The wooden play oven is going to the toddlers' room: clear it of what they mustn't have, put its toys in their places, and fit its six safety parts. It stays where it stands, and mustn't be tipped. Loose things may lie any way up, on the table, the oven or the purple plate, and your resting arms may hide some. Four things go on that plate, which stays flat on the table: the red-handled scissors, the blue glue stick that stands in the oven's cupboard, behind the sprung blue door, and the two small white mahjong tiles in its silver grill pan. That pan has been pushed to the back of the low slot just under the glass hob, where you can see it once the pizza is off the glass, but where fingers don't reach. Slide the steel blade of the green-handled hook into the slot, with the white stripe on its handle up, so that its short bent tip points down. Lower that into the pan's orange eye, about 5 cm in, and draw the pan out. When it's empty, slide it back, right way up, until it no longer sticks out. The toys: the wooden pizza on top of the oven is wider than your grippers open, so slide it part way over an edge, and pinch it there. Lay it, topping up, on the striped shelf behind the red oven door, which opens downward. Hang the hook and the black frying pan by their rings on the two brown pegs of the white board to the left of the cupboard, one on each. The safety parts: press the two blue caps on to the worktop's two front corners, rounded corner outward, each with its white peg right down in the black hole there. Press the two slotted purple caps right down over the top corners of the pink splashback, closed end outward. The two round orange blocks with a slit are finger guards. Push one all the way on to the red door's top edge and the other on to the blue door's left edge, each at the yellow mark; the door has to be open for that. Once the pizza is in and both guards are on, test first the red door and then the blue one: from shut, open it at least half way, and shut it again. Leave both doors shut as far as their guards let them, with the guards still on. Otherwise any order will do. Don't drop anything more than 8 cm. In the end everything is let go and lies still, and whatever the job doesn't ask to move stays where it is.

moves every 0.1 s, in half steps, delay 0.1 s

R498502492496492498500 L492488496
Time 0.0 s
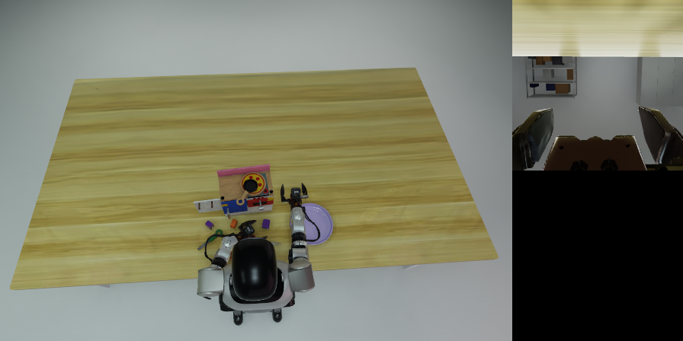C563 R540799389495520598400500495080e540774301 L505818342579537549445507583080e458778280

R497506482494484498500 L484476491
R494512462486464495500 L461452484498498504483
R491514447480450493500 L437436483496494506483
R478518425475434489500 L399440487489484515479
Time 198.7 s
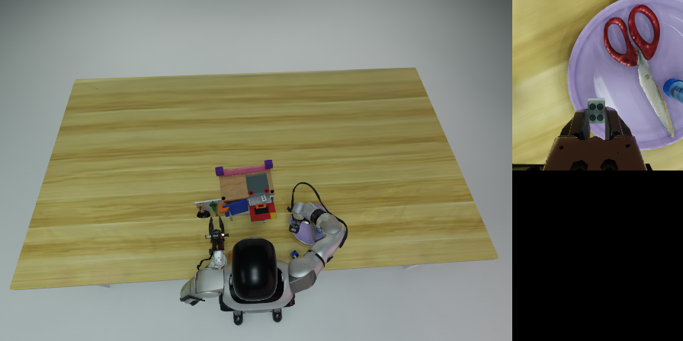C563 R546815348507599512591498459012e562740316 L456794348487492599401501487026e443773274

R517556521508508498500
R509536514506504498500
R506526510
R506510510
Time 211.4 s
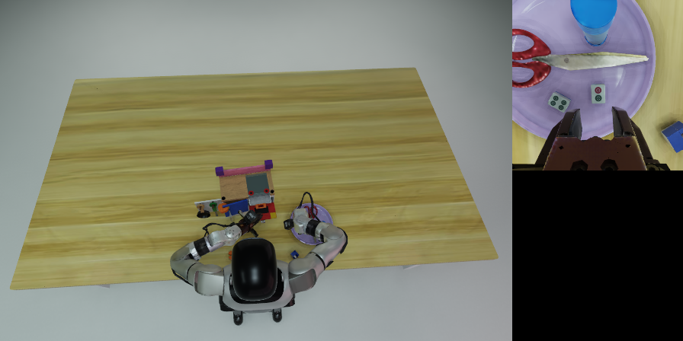C563 R549814340517598502506500400027e565745312 L505782347567543561432502573000e435760298

L500492506
L500496502
hold
hold
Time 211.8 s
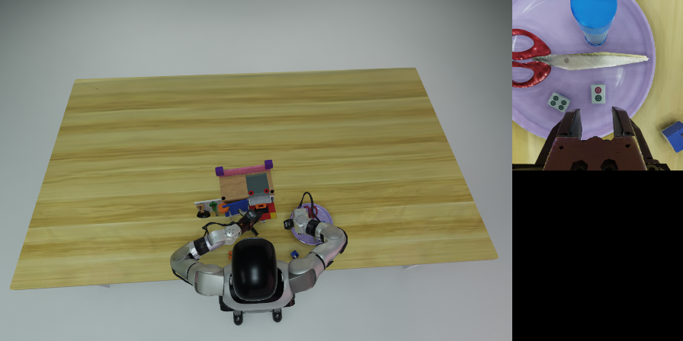C563 R549814340517598502506500400027e565745312 L505781348567542561432501573000e435760298

hold
L500500506
L497502512
L497502520
L497500522
L497496522
L495494520
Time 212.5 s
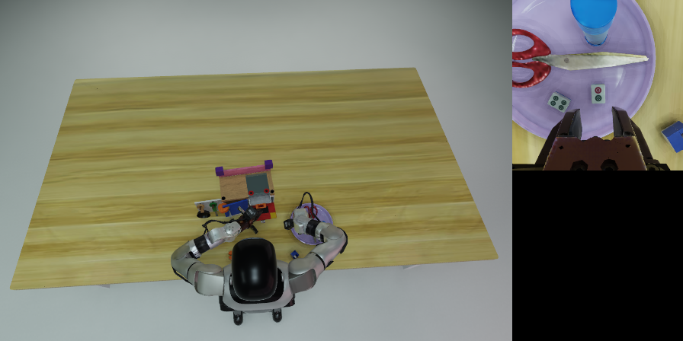C563 R549814340517598502506500400027e565745312 L505781351567542561432501574000e435760300

L495492520
L497492518
L497498512
L498500506
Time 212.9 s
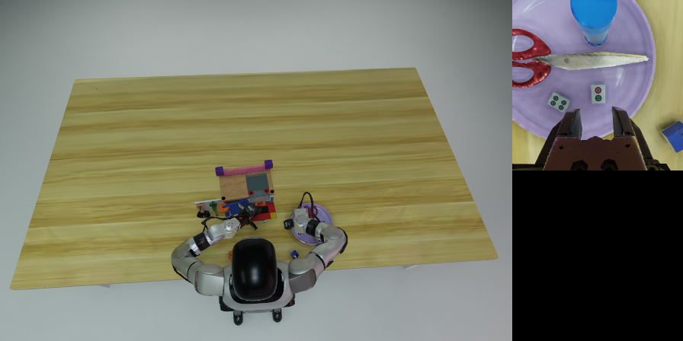C563 R549814340517598502506500400027e565745312 L505780354567541561432501573000e436759301

hold
hold
hold
L497498512
L497496520
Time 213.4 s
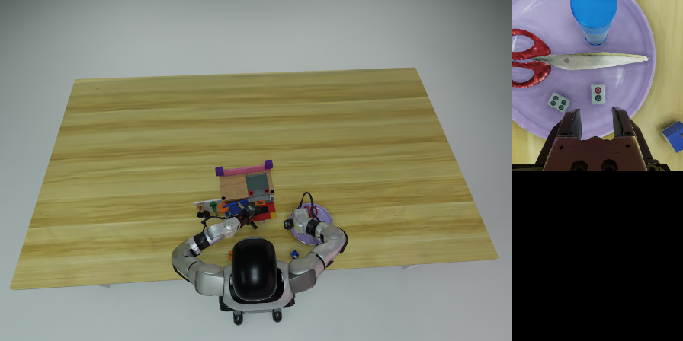C563 R549814340517598502506500400027e565745312 L504780354567541561432501573000e436758302

L495492530
L494492532
L494492532
L495494528
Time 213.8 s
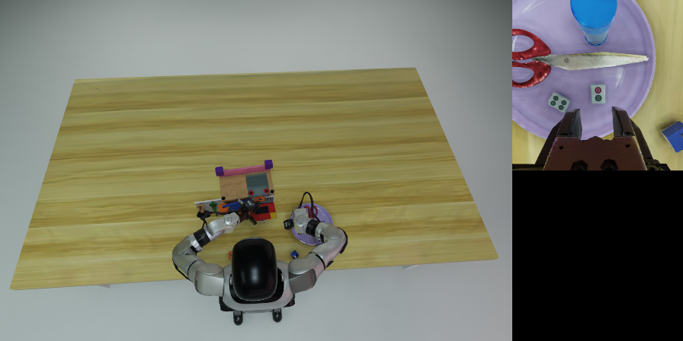C563 R549814340517598502506500400027e565745312 L504778359567541561432501573000e437757304

L495496524
L495498522
L497500520
L497498520
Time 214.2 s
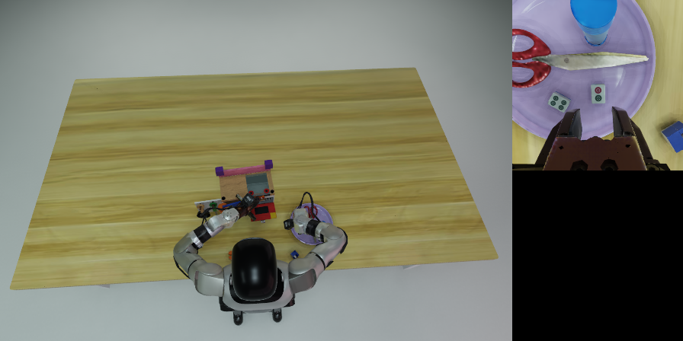C563 R549814340517598502506500400027e565745312 L503778363568542560433502574000e438757305

L497498514
L496498510
L494498498504496504500
L497498486504496504500
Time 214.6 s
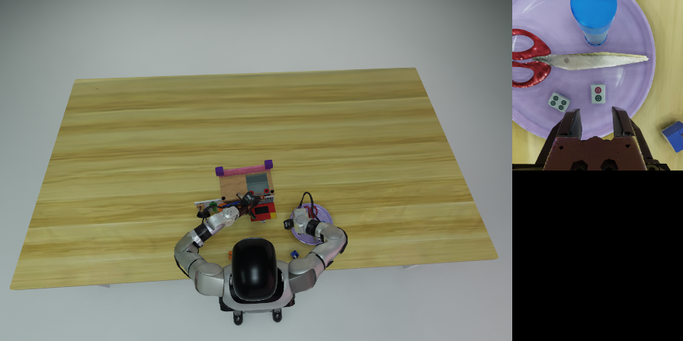C563 R549814340517598502506500400027e565745312 L504778363568542560433503574000e438757305

L500496466
L507496448
L508494452
L508492464
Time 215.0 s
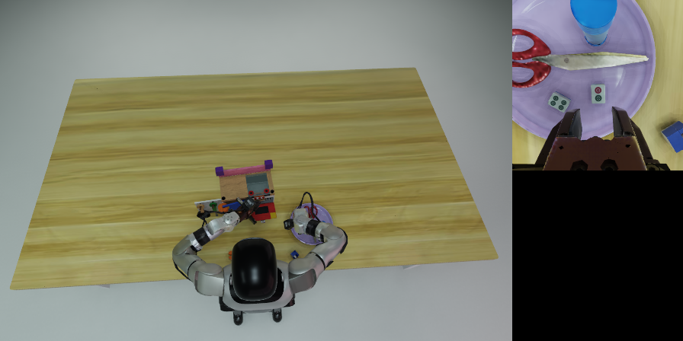C563 R549814340517598502506500400027e565745312 L504778356567542561432501573000e436757303

L503496480
L500500490
hold
hold
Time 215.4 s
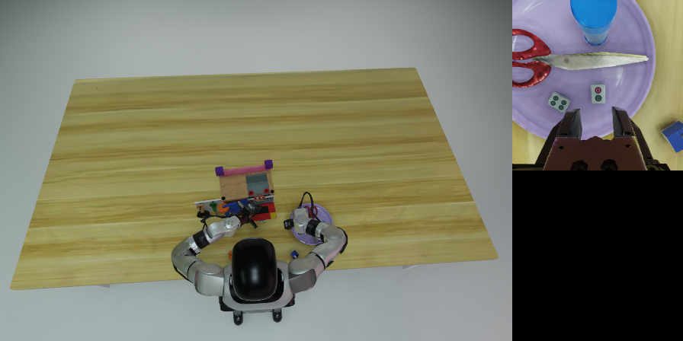C563 R549814340517598502506500400027e565745311 L505777354567542561432500574000e436758302

hold
R482498493500498510500
R467498486499498518500
R425496470498498540500
R394492463497498556500
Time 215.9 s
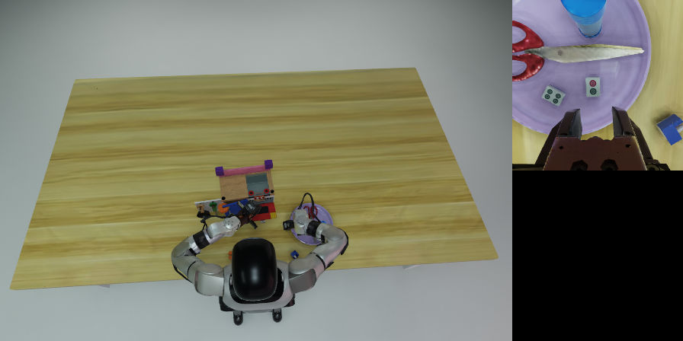C563 R544815337508600500506499400027e566746309 L504777354567542561432500573000e436758302

R360488451496498574509
R342482450498498582509
R336478448498498588513
R334476448498498588509
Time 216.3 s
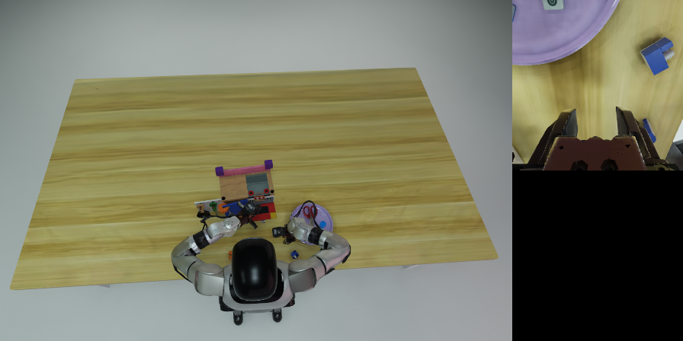C563 R520814327464593496506498400039e567752303 L504777354567542561432501573000e436758302

R334476448498498588513
R336476448498498586509
R356490455498500574508
R374504462499500564500
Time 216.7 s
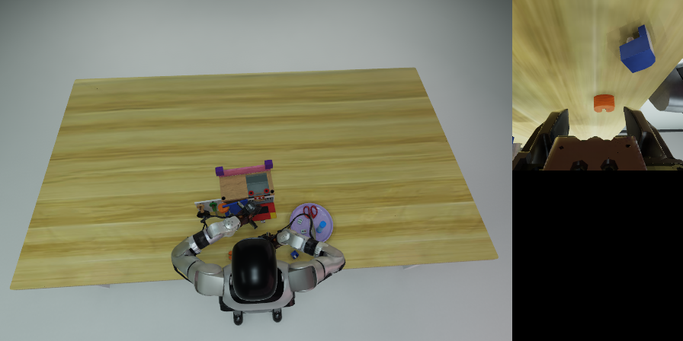C563 R492811317423564494507498400052e563763298 L504777354567542561432501573000e436758302

R409530474500498540500
R437548479501496520500
R465546486500496506500
R477538485
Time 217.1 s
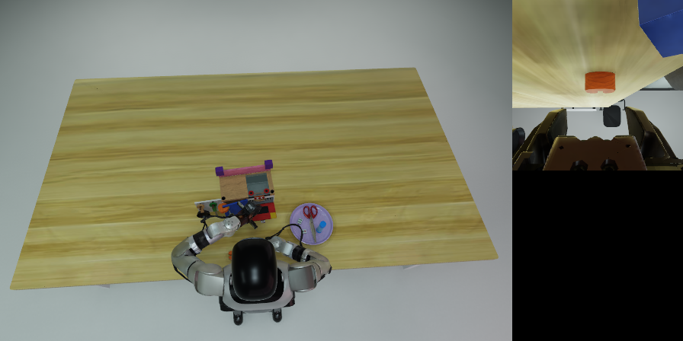C563 R479817315413549494507500400054e554771295 L504777354567542561432501573000e436758302

R489520487
R493506488
R494498490
R493498490
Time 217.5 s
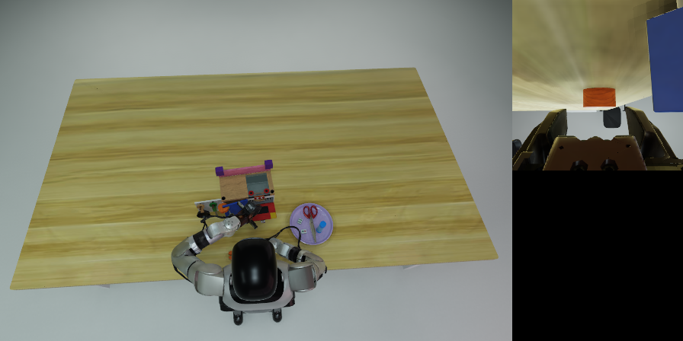C563 R479820315414550494506499400054e551773295 L504777354567542561432501573000e436758302

R493498490
R493496490
R493496490
R494496494
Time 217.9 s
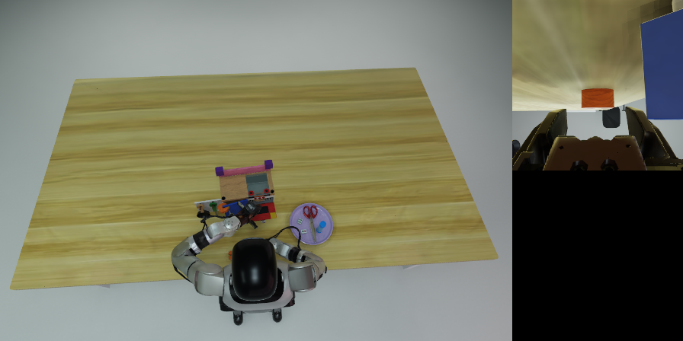C563 R478819314413549493508499400054e551773295 L504777354567542561432501573000e436758302

R498498496
hold
hold
hold
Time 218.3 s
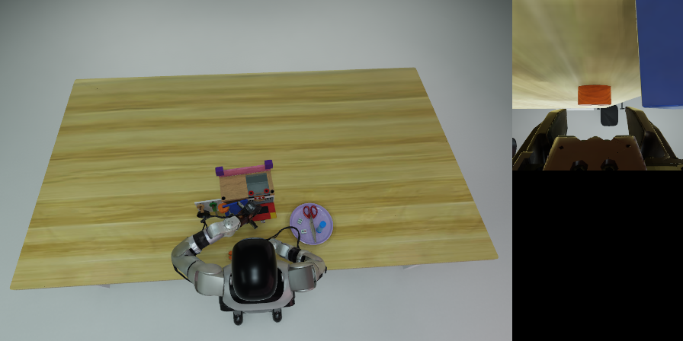C563 R478819313413549492508499400054e550773295 L504777354567542561432501573000e436758302

hold
R488508499
R476516499
R466526500
R462528500
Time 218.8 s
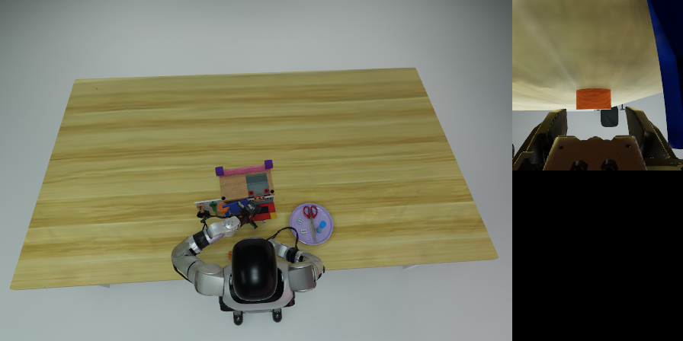C563 R475821313413549492508499400054e547774296 L504777354567542561432501573000e436758302

R470524501
R480520501
R492510502
R496506500
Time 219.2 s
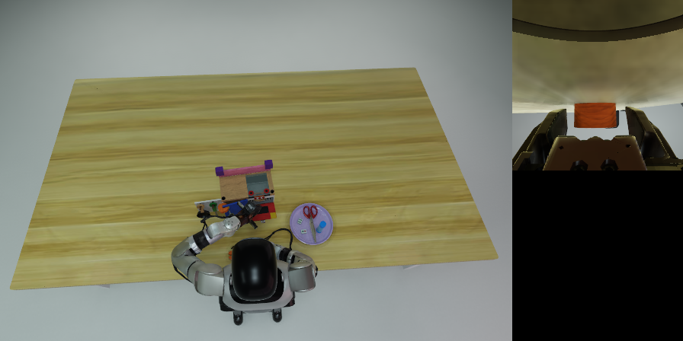C563 R470824313414550493508499400054e541775296 L504777354567542561432501573000e436758302

R498500500502500500488
R500500500502500500488
R500500500502500498492
hold
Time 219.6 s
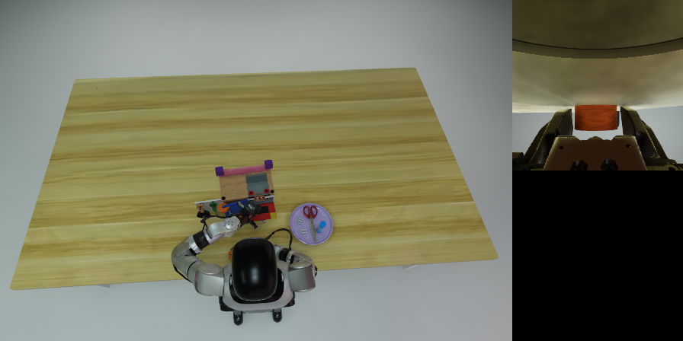C563 R470824313414550493508500400043e541775296 L504777354567542561432501573000e436758302

hold
hold
hold
R500500500500500500460
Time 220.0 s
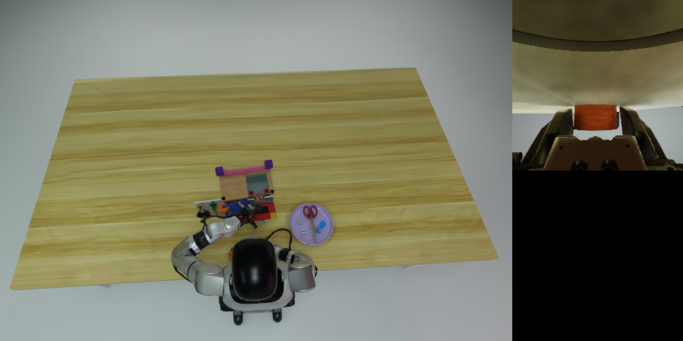C563 R470824313414550493508500400042e541775296 L504777354567542561432501573000e436758302

R500500500500500500460
R500502500500500500465
R500500500500500500465
R500500500500500500465
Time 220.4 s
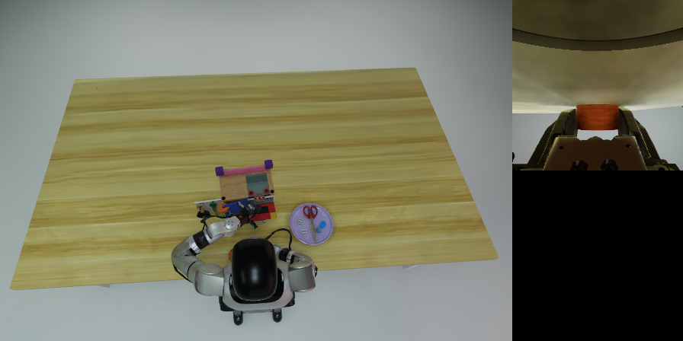C563 R470824313414550493508500400035e541775296 L504777354567542561432501573000e436758302

hold
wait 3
R500484500
R502466500
R519440511487510513490
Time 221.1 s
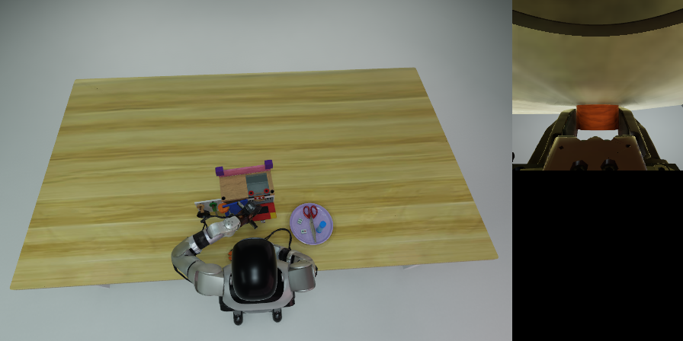C563 R471823313415552493509501400035e544775296 L504777354567542561432501573000e436758302

R539428520473522525490
R560424535456536542490
R576428544450544550490
R583428554447548553490
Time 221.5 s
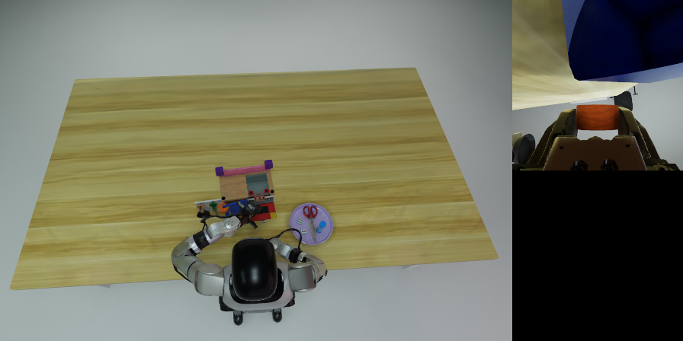C563 R481813316407536498494478403035e553773292 L504777354567542561432501573000e436758302

R589432560447550553490
R583440560445552551490
R581448558446554549490
R575460554444554547490
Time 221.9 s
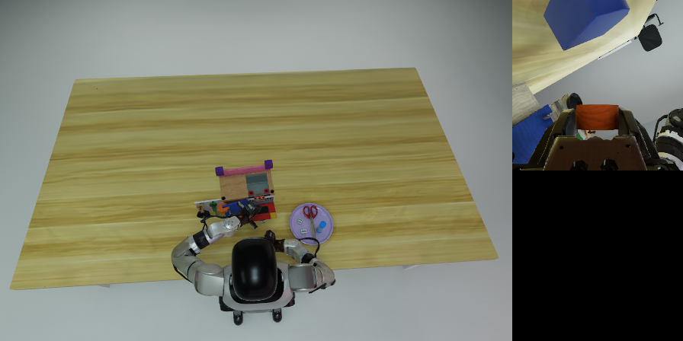C563 R496804324402511519479444420035e559771285 L504777354567542561432501573000e436758302

R570468549442552545490
R562476547442552545490
R560482545442552543490
R556484545442554541490
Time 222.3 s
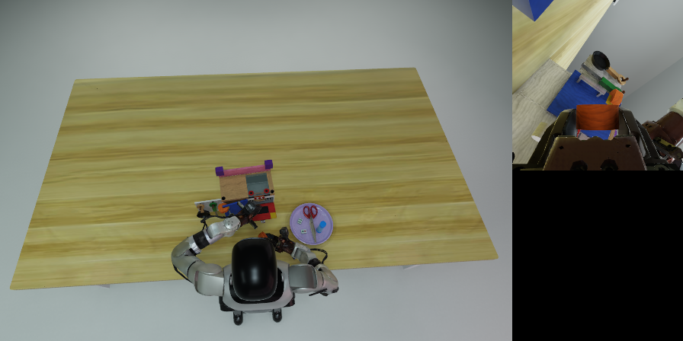C563 R506801331411498546477415453035e561771280 L504777354567542561432501573000e436758302

R556486545442552541490
R552486541446548537490
R550488537450544536490e490502457
R540488532460536530490e484506463
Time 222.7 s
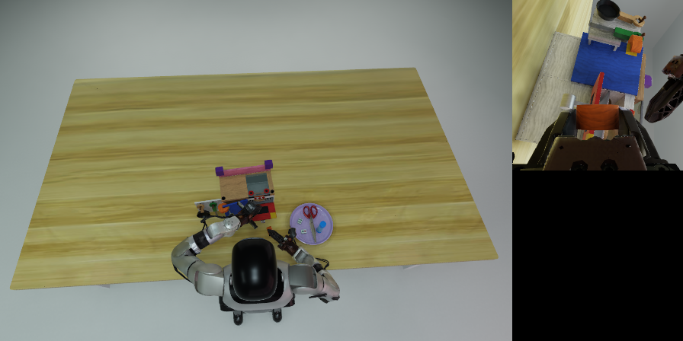C563 R514801337428501570489401490035e561770274 L504777354567542561432501573000e436758302

R536488534469530524490
R526492535483518511490
R512496535492510506490
R507500522498506502490e484512505
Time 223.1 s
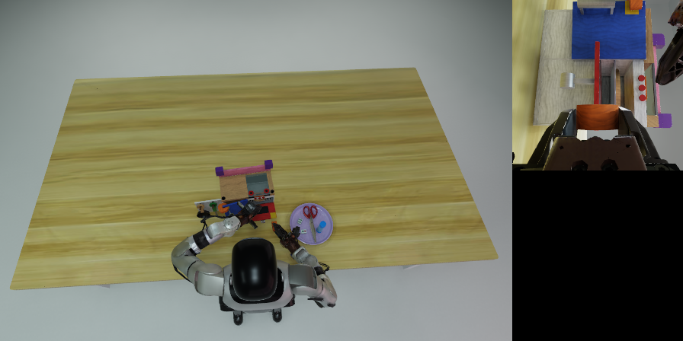C563 R517799343436503577498400503035e558772271 L504777354567542561432501573000e436758302

R509504510e484510497
R510504502
R510504500
R508502500
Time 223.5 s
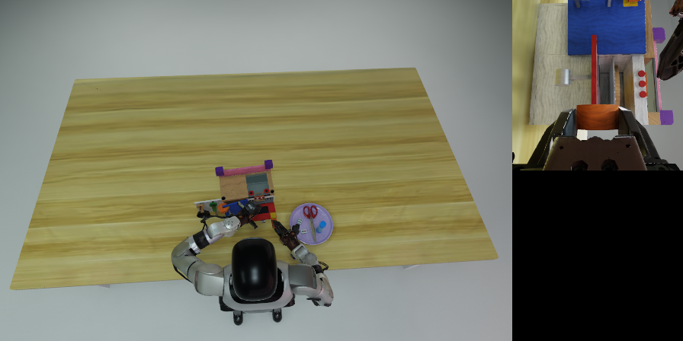C563 R518799344437503578500400504035e557773272 L504777354567542561432501573000e436758302

R508502500
R506500500
hold
hold
